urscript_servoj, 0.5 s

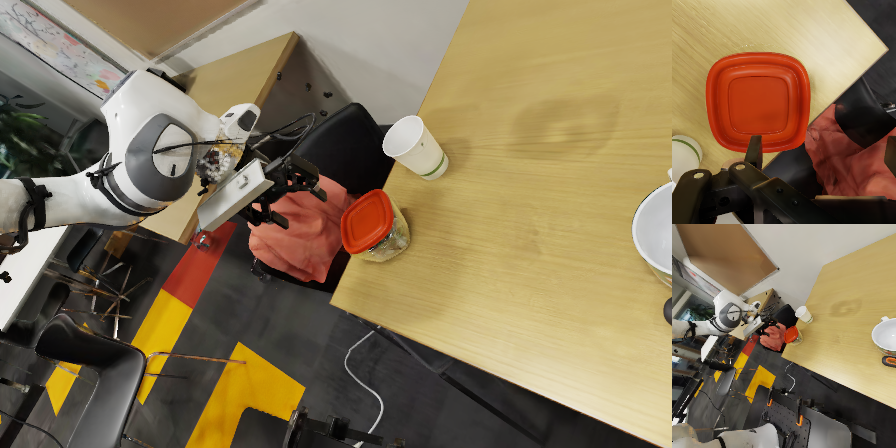R joints 1 11 8 -130 -3 142 -19, 528 81 177, -1 0 -100, -48 88 0, 88. Camera 229 -514 604, 37 71 -60, 26 -70 -67
servoj([0.0091, 0.1928, 0.1398, -2.2734, -0.0610, 2.4784, -0.3245])
rq_move(1)

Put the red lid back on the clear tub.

servoj([0.0032, 0.1856, 0.1423, -2.2734, -0.0570, 2.4724, -0.3394])
